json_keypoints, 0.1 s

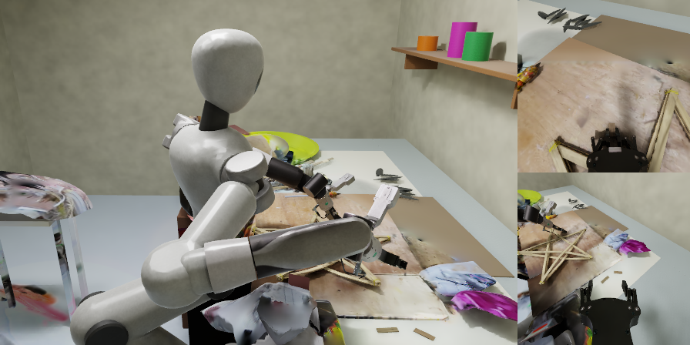R 254 -437 276, 75 31 -58, 38 -93 -1, 69. L 607 126 14, 56 2 -83, 5 -100 0, 15. Camera -434 -1036 818, 46 82 -35, 87 -49 0
{"right": {"points": [163.4, -474.4, 345.8, 236.7, -395.6, 276.5, 270.6, -478.3, 275.8]}, "left": {"points": [539.4, 123.3, 113.0, 607.5, 108.8, 13.7, 605.9, 143.3, 13.5]}}

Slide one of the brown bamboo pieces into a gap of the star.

{"left": {"points": [533.6, 122.5, 117.4, 601.4, 110.7, 18.1, 600.3, 138.6, 18.0]}}
